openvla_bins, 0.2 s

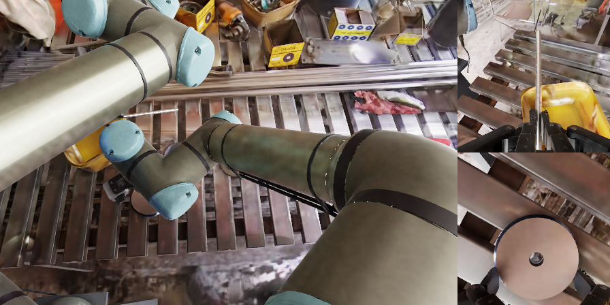R -196 111 785, -3 42 91, -55 -76 34, 88. L -305 -78 668, -59 63 51, -46 -78 42, 8. Camera 776, 3 -42 -91

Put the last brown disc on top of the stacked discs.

134 123 125 128 128 128 255 128 128 128 128 128 128 0
